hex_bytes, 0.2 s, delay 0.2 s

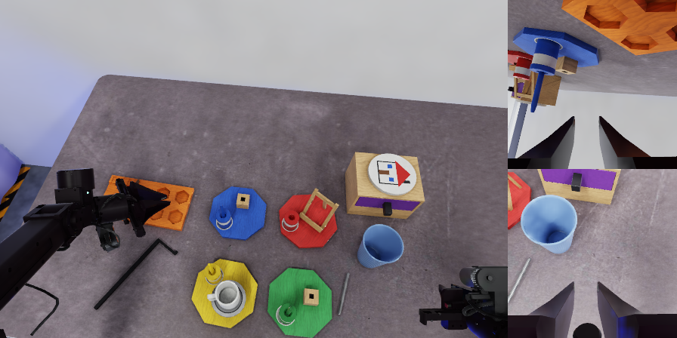R 326 581 103, 0 82 57, 100 -1 2, 20. L -212 672 318, 79 48 38, -51 19 84, 20. Camera 782, -1 86 51, 100 1 0

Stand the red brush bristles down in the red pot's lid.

800800800800800800C3F8D19CB6F474A913533D3E
